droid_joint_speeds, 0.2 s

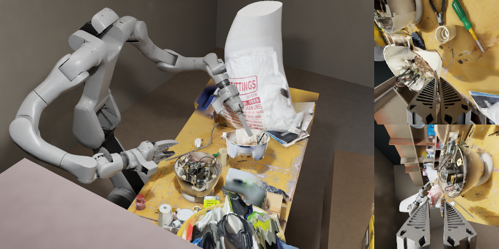R joints -116 -50 23 -111 135 -55 2, 347 -139 211, 49 84 -22, -24 -11 -96, 45. L joints 59 38 9 -108 67 -43 -53, 609 150 155, 62 -36 -69, -16 81 -57, 6. Camera 888 -1465 1308, -28 78 -56, 94 34 0

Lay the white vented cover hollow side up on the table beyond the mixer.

[-0.01, 0.00, 0.15, -0.01, -0.27, -0.07, 0.07, 0.60, -0.38, -0.08, 0.25, 0.37, 0.10, -0.02, -0.17, 1.00]
